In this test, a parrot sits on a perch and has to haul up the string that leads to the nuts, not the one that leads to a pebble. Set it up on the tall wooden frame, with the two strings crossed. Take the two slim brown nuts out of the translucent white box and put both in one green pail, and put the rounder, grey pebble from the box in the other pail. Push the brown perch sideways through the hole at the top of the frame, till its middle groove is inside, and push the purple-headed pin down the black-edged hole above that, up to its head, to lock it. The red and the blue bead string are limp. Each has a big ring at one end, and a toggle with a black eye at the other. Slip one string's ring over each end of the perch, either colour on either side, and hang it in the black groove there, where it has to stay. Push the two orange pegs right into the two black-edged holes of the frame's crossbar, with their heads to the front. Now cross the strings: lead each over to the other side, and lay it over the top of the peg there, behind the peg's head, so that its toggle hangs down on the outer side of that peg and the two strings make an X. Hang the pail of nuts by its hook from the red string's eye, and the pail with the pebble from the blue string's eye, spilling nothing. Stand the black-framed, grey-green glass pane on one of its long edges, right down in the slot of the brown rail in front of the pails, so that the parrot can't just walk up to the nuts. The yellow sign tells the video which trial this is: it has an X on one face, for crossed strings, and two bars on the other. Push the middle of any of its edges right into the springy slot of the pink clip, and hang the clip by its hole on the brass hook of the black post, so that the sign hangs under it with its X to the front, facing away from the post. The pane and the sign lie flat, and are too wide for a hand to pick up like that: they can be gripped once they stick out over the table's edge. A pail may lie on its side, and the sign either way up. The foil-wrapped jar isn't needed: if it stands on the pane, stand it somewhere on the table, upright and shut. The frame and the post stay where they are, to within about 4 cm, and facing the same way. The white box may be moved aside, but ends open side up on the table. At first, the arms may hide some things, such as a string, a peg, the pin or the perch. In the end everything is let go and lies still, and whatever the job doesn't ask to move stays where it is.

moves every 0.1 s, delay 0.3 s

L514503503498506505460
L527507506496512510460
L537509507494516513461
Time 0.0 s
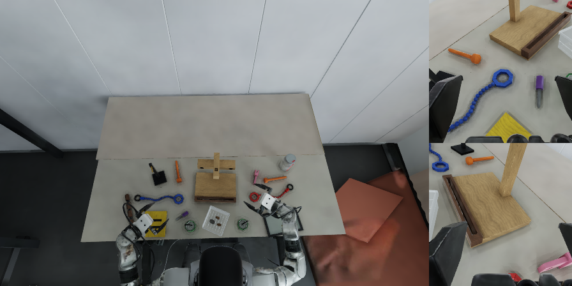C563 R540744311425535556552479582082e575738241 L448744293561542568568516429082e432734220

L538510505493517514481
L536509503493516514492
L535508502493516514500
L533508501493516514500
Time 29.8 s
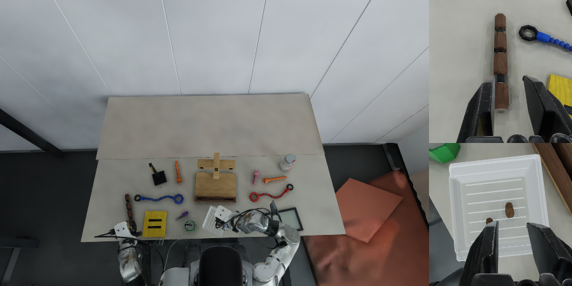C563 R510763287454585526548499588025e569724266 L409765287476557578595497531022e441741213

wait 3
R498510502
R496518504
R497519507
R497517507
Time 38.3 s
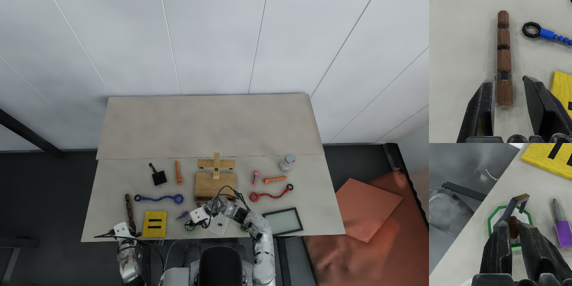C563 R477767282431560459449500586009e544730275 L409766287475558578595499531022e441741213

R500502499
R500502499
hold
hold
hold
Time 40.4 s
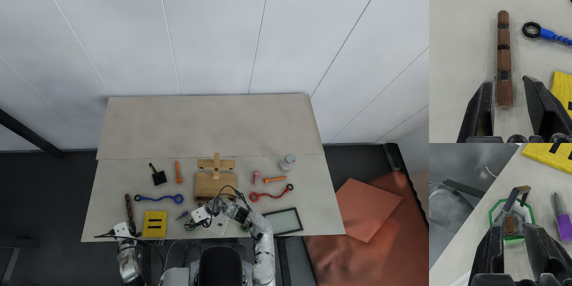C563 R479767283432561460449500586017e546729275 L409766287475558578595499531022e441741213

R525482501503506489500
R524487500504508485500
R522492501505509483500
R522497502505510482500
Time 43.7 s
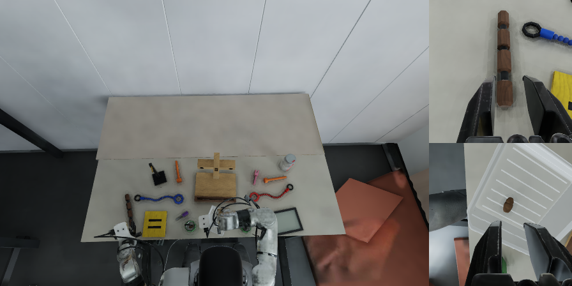C563 R509763282496600500489500599021e546709280 L409766287475558578595499531022e441741213

R499513501e497494501
R500512498
R500512498
R500511499
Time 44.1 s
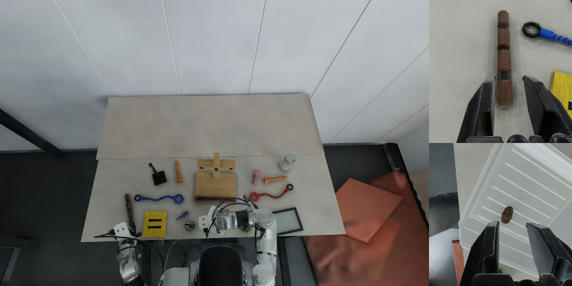C563 R509768283496600501489498599024e545712280 L409766287475558578595499531022e441741213

R499508499
R500508501e496494501
R500509501e496494501
R500510498
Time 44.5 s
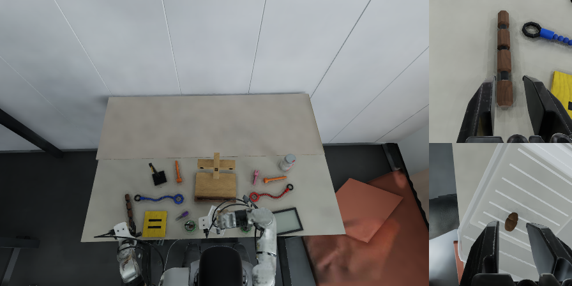C563 R509771282496600500489500599024e545712280 L409766287475558578595499531022e441741213

R500508498
R500504498
R500502499
R500502499
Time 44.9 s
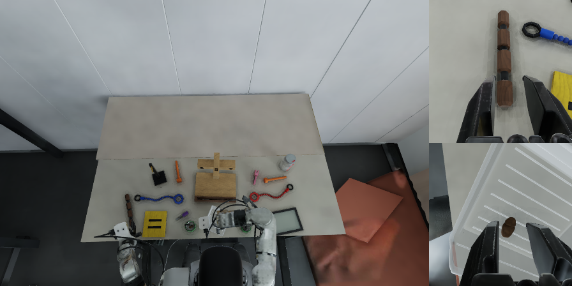C563 R509774283496600501489499599024e544711280 L409766287475558578595499531022e441741213

hold
R500502499
hold
hold
R500501499499500499483
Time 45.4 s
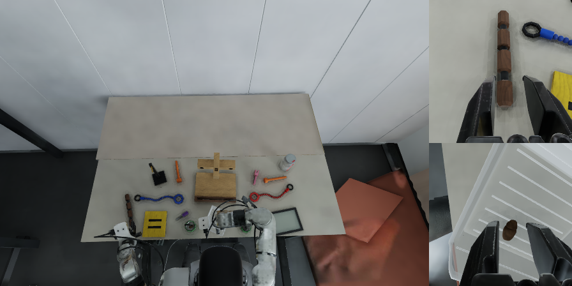C563 R508774283496600501489499599024e544711280 L409766287475558578595499531022e441741213

R500500499499500499483
R500500501501500500490
R501500504
R501500503
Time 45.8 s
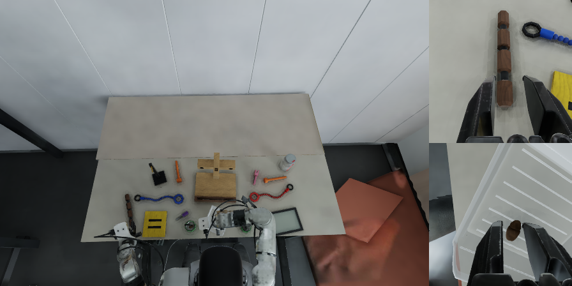C563 R508774282496600498488501599013e544711280 L409766287475558578595499531022e441741213

R501500503
R501500502
R501500502
R501496502
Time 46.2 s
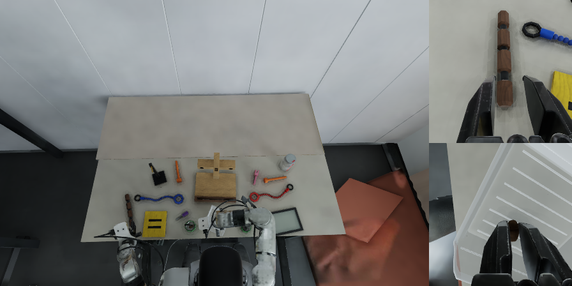C563 R508774282496600499489500599009e544711280 L409766287475558578595499531022e441741213

R501491501
R501482501
R499474498
R498465497
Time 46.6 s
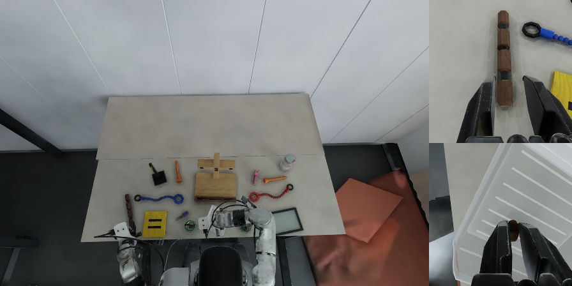C563 R509774283496600500489499599009e544710280 L409766287475558578595499531022e441741213

R497460495e500464498
R491468494498501507500e505471497
R485480492497503514500
R481489490497504519500
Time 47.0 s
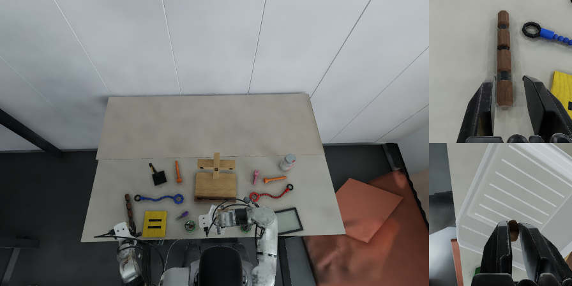C563 R509765285497600503490497599009e545705280 L409766287475558578595499531022e441741213

R475486492499504522500
R475485492500504524500
R476486493500504524500
R477487493501504524500
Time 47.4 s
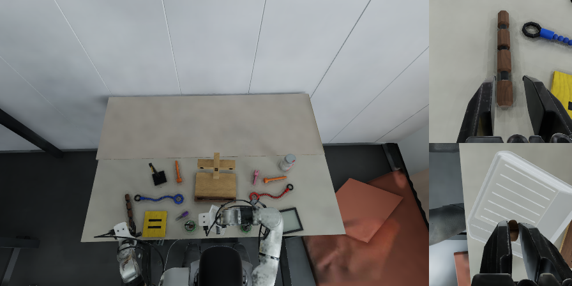C563 R506759283483598503495496600009e549700279 L409766287475558578595499531022e441741213

R477487493501504524500
R478488493501504524500
R479489494501504524500
R479492495501505524500
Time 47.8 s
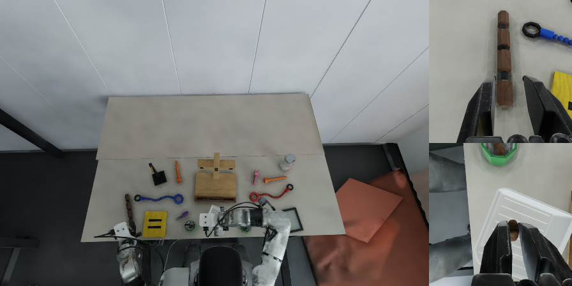C563 R500757282458591507504494600009e557705277 L409766287475558578595499531022e441741213

R479494496502505524500
R479496497502505523500
R480496498503504521500
R483496499503503517500
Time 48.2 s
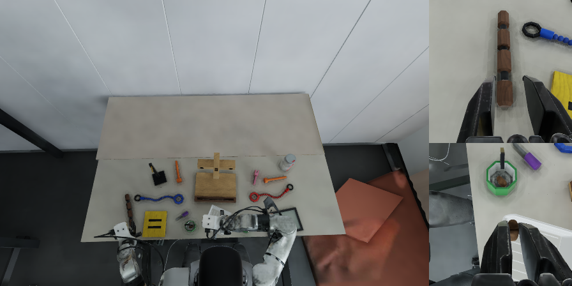C563 R494756280437577511513497599009e564713273 L409766287475558578595499531022e441741213

R486498499503502513500
R488499497502500510500
R489500497501500509500
R490501498501501509500
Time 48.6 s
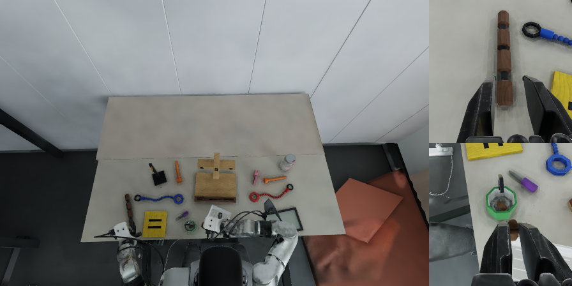C563 R489757280424562518521498598009e567722269 L409766287475558578595499531022e441741213

R490501497500501509500
R492499497500500507500
R495497498501499504500
R496496497500498502500
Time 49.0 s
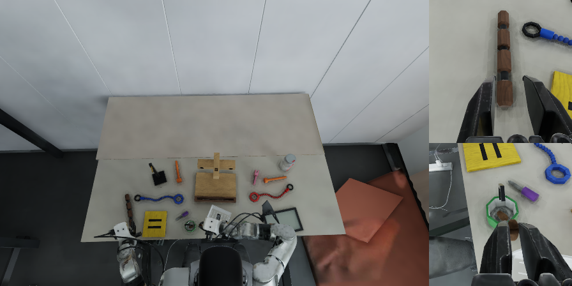C563 R486759280419554521524499597009e567726267 L409766287475558578595499531022e441741213

R497497496500498502500
R497497496499498502500
R497497496499498502500
R497497496
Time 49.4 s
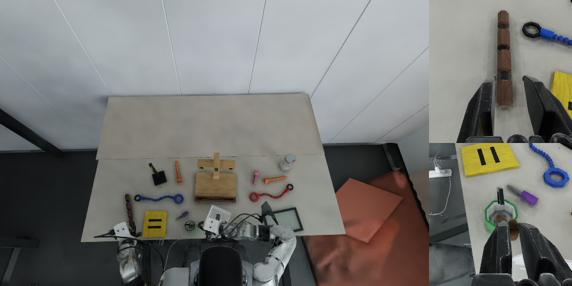C563 R486760280417551523526499597009e567728266 L409766287475558578595499531022e441741213

R498498497
R499498498
R499498499
hold
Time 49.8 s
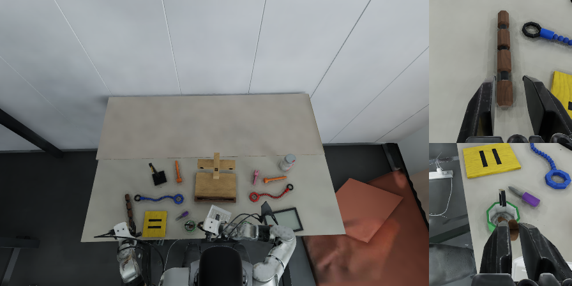C563 R485759280416551522525500597009e567728266 L409766287475558578595499531022e441741213

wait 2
R492506499
R486511498
R487514499
R492516503
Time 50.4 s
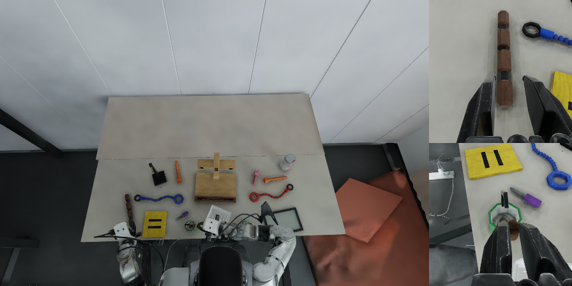C563 R484759279416550521524500597009e566728266 L409766287475558578595499531022e441741213

R493515503
R493513503
R495511502
R496510501
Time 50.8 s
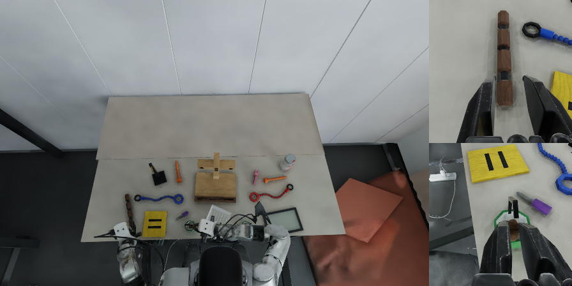C563 R479762279415549520524501597009e562732267 L409766287475558578595499531022e441741213

R496510501
R496511501
R496511501
R498509500
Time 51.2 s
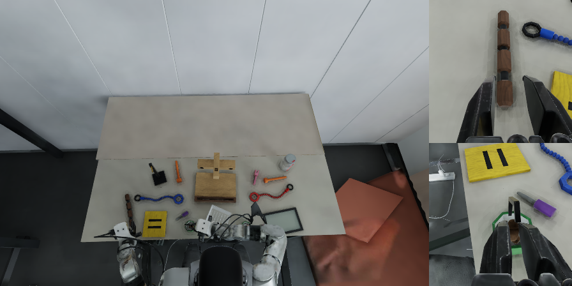C563 R477765279416549521524501597009e559734267 L409766287475558578595499531022e441741213

R499505500
R500504499
R501503499
R501503499
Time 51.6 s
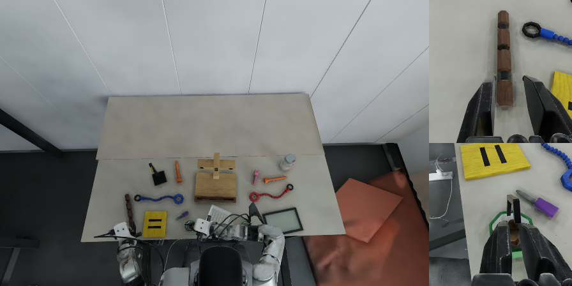C563 R476767280416550521525500597009e558735267 L409766287475558578595499531022e441741213

R501503499
R500502499
hold
hold
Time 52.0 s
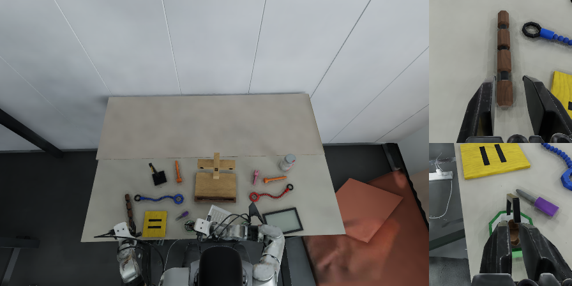C563 R476767280416550521525500597009e558735267 L409766287475558578595499531022e441741213

hold
hold
L496508508500500500513
L494514514500500500513
L493516513500500500508
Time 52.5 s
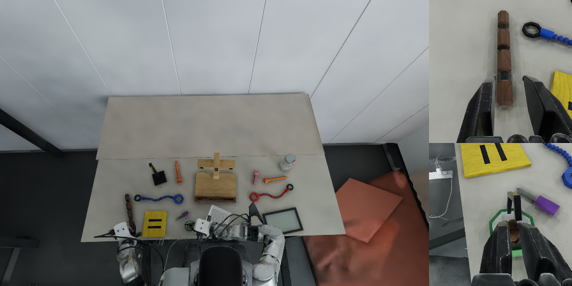C563 R476768280416550521525500597009e558735267 L409766287475558578595499531022e441741213

L495515510
L495513510
L496511510
L497508507
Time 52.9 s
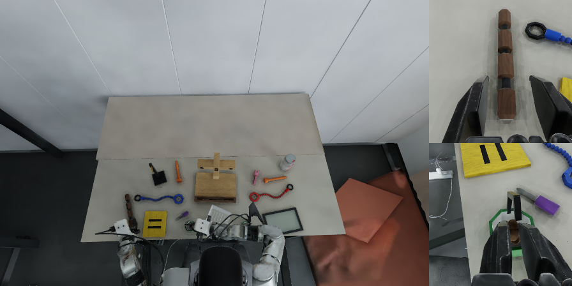C563 R476768280416550521525500597009e558735267 L407770290475558578595498531034e441742216

L498506506
L498505507
L498505507
L498506507
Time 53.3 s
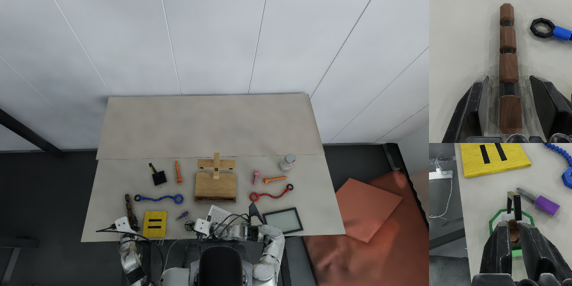C563 R476768280416550521525500597009e558735267 L406773293475558577595498532035e440743219

L498506507
L499504505
L500501503
L501499502
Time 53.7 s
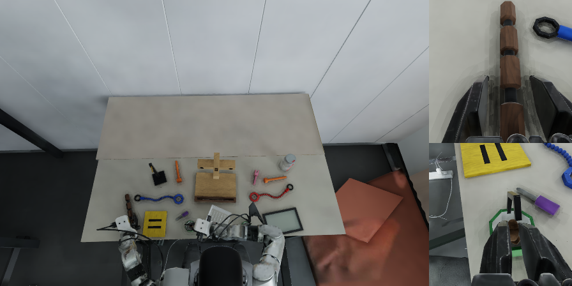C563 R476768280416550521525500597009e558735267 L406775295475558577595498532035e440744221

L501499503
L501499502
L501499502
L500499502
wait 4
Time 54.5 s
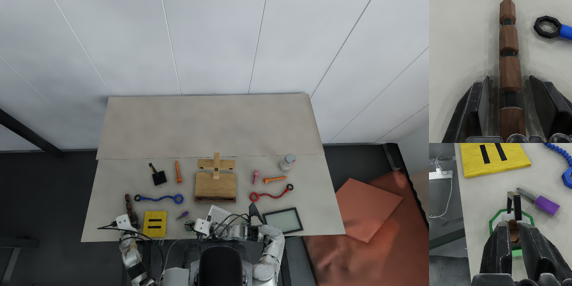C563 R476768280416550521525500597009e558735267 L405776296475558577595498531035e440744222

R500500500500500500507 L500500500500500500473
R500500500500500500507 L500500500500500500473
R500500500500500500505 L500500500500500500484
L500500500500499500490
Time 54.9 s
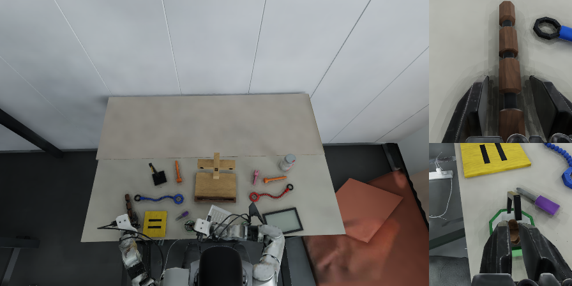C563 R476768280416550521525500597009e558735267 L405776296476558578595499531029e440744222

L500500500500500500490
L500500500500500500490
hold
hold
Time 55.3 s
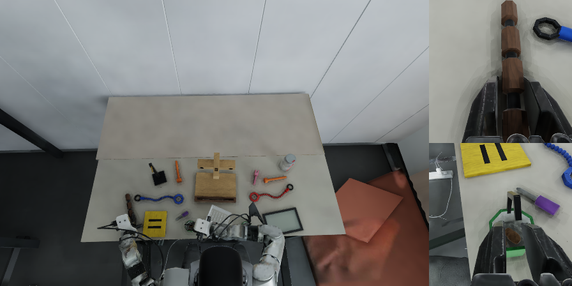C563 R476768280416550521525500597014e558735267 L405776296475558578595499531017e440744222

R504496499 L501491497
R507491498 L502481493
R513483495 L504470490
R516477496 L505464491
R523473500 L512467498504504504490
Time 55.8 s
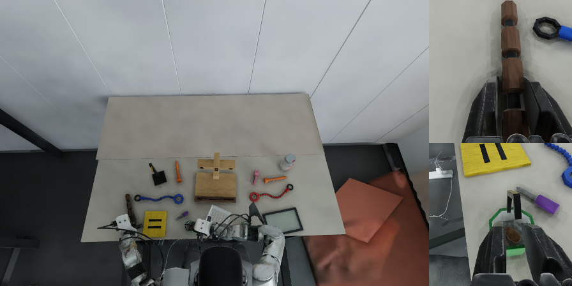C563 R477768280416551521524500597014e559734267 L405775295475559577595499531017e440744222

R527472503498500502500 L517472504507509508490
R520479503498500502500 L514482506507508507490
R518485508497501503500 L513486507507508508490
R522488516497502503500 L513488507507508509490
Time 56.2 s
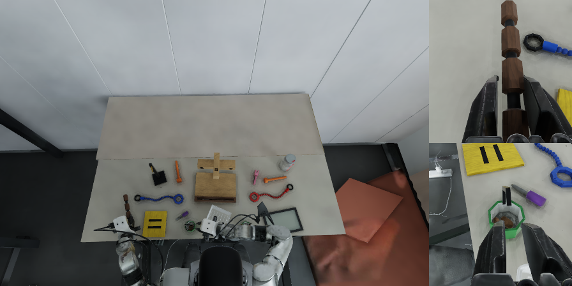C563 R484761280417551522525499597014e565730266 L408765293476557579596501529017e439741218

R530490524497505502500 L516487508508510510490
R530493526496506502500 L516486508508510510490
R530495527496506501500 L517486509508511510490
R530497528497506500500 L517486508508510510490
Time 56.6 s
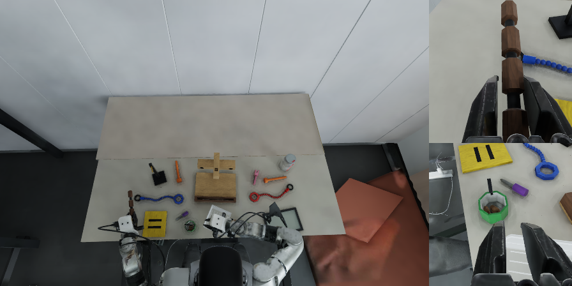C563 R493758283417552522527503596014e572723262 L412760295479548585598509519017e440741216

R532499528498507499500 L517487508508510510490
R533500528498508499500 L517486508508510511490
R534501528498509499500 L517487508507510511490
R535501527499510498500 L517487507507511510490
